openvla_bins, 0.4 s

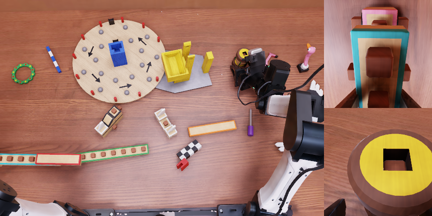R 280 -148 970, -30 -59 75, 94 -31 12, 62. L -494 148 804, 2 34 94, 2 -94 34, 31. Camera 895, 1 -33 -95

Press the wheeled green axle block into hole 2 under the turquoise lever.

127 128 128 128 128 128 173 128 128 128 128 128 128 57
